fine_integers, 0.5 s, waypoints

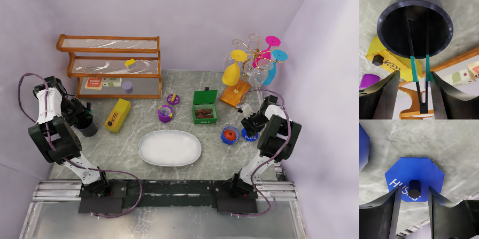R 303 -428 28, 18 17 -97, 69 -72 0, 37. L 328 416 137, 9 -7 -99, 70 71 1, 44. Camera -156 5 976, 48 -4 -87, 0 -100 5
30308,-42816,2810,-28089,-11296,-3615,3657,32773,41577,13705,11551,28060,-480,4388

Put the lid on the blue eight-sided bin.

30327,-42771,2813,-28066,-11289,-3644,3650,32821,41875,18275,11518,28056,-520,4400
